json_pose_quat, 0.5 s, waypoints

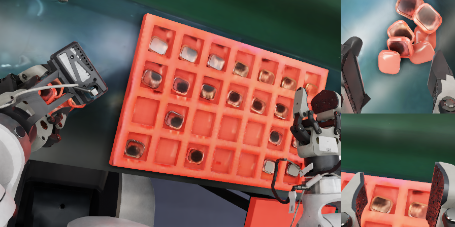R 349 -239 192, 94 16 -29, 16 -99 -1, 50. L 247 188 130, 42 -37 -83, -67 -75 -1, 50. Camera 254 252 709, 1 -41 -91, 22 -89 40
{"right": {"position": [0.349, -0.239, 0.192], "rotation": [0.053, -0.802, -0.062, -0.592], "gripper": 0.050}, "left": {"position": [0.247, 0.188, 0.130], "rotation": [0.100, 0.893, -0.342, 0.273], "gripper": 0.050}}

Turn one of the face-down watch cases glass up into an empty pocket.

{"left": {"position": [0.236, 0.171, 0.123], "rotation": [0.104, 0.889, -0.366, 0.254]}}
